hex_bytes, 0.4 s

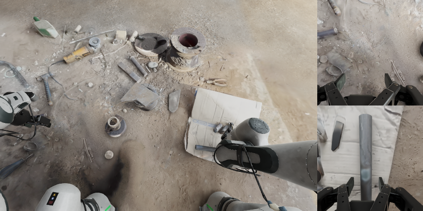R 352 850 123, -1 99 -11, -15 -11 -98, 60. L -568 693 215, 1 100 0, 100 -1 0, 88. Camera 893, 0 91 42, 100 0 0

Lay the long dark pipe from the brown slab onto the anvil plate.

7FA80987D7FD7FF801C6280080080080080080000C
